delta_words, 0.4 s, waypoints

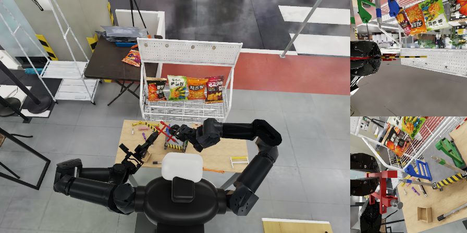R 2 1053 550, -48 70 54, -62 17 -77, 9. L -84 1070 529, 60 -16 78, -10 -99 -13, 3. Camera 1408, 2 85 52, 100 -3 0

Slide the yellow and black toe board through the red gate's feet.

R down 1 near 1 tipaway 0 close 9 L right 8 down 1 near 6 tipaway 0 close 3
